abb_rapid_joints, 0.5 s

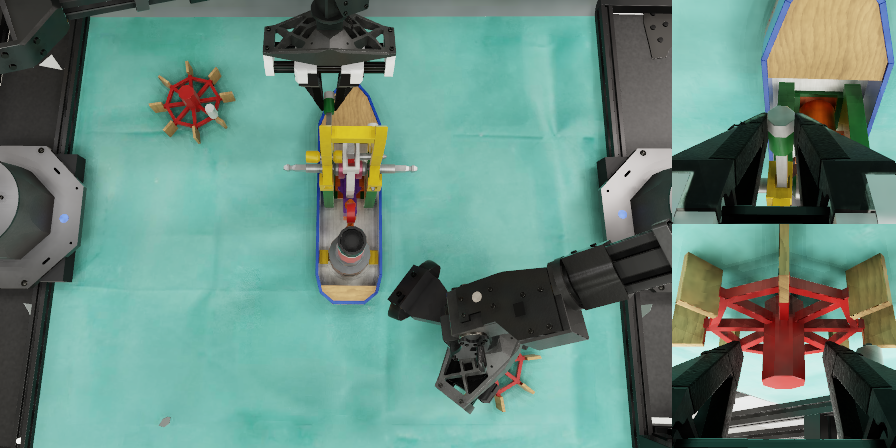R joints 21 20 25 28 65 43, -198 -207 37, -31 -39 -87, 79 -62 0, 43. L joints 24 31 -17 -14 83 -64, 147 17 107, -26 2 -97, 1 -100 -2, 13. Camera -133 2 687, 19 1 -98, 1 -100 -1
T_ROB_R: MoveAbsJ [20.6,19.9,25.1,28.4,65.3,42.6], vmax, fine, tool0;
T_ROB_R: g_MoveTo 43.2;
T_ROB_L: MoveAbsJ [24.1,30.9,-16.7,-13.7,82.7,-64.0], vmax, fine, tool0;
T_ROB_L: g_MoveTo 12.9;

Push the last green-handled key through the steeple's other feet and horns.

T_ROB_R: MoveAbsJ [20.8,19.9,25.3,28.4,65.2,42.5], vmax, fine, tool0;
T_ROB_R: g_MoveTo 43.5;
T_ROB_L: MoveAbsJ [20.6,28.7,-12.5,-14.7,80.5,-66.5], vmax, fine, tool0;
T_ROB_L: g_MoveTo 0.0;
